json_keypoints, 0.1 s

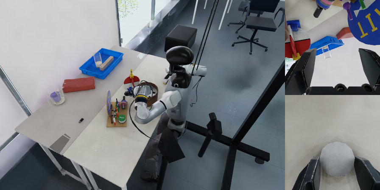R 138 -297 17, 54 45 -71, 63 -78 -1, 40. L 277 90 173, 72 -27 -63, 54 79 28, 56. Camera -102 813 966, 26 -66 -70, -93 -38 1
{"right": {"points": [72.7, -350.8, 102.5, 118.7, -273.9, 17.3, 156.4, -320.5, 16.7]}, "left": {"points": [189.7, 123.1, 249.1, 297.3, 120.8, 183.6, 255.8, 60.2, 162.3]}}

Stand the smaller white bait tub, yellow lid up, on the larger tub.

{"right": {"points": [72.7, -350.9, 111.7, 130.7, -289.6, 25.8, 143.3, -305.1, 25.6]}, "left": {"points": [193.6, 114.0, 248.2, 301.2, 109.1, 183.0, 259.1, 48.5, 163.0]}}
